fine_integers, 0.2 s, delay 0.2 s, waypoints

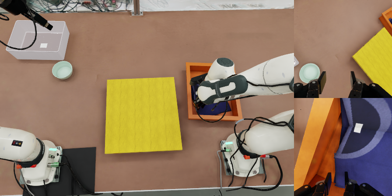R 219 -335 52, -19 7 -98, 36 -92 -14, 29. L 456 378 453, 9 -41 -91, -63 -73 26, 50. Camera -159 -10 1099, 39 -2 -92, -4 -100 1
21899,-33454,5171,-29673,-5799,2563,2892,45577,37799,45269,26044,-9062,3128,5027

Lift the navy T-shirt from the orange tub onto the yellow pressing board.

21819,-32823,3385,-29601,-5906,2641,2849,45576,37795,45261,26107,-8964,3107,5028
